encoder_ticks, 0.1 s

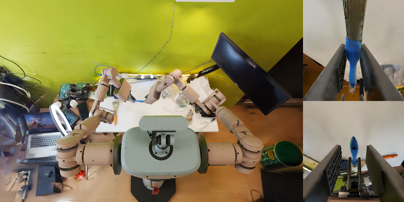R joints -33 98 42 -59 51 82 153, 474 64 137, 8 45 -89, -96 26 5, 31. L joints -132 -99 105 -62 -37 103 -104, 496 162 84, -18 -50 -84, 97 -24 -6, 17. Camera -160 49 1291, 47 -2 -88, -1 -100 2
1670,3167,2530,1378,2623,2975,3789,31,541,917,3248,1347,1626,3221,870,17

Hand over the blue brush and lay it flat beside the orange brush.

1651,3114,2563,1271,2627,3037,3823,25,438,912,3309,1533,1604,3197,1016,3
